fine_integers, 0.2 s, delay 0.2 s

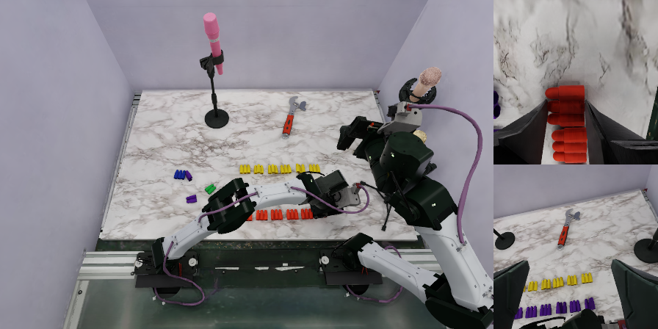R 242 -251 403, 99 -4 -15, -7 -98 -18, 87. L 172 -237 22, 3 -55 -84, -100 -3 -1, 36. Camera -174 46 947, 51 -1 -86, -1 -100 0
24240,-25058,40316,-23026,2608,-19826,8689,17172,-23692,2222,19300,-18686,5813,3591

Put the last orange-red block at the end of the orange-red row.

24233,-25073,40335,-23013,2621,-19835,8700,16876,-24406,2281,18867,-18609,6022,2101
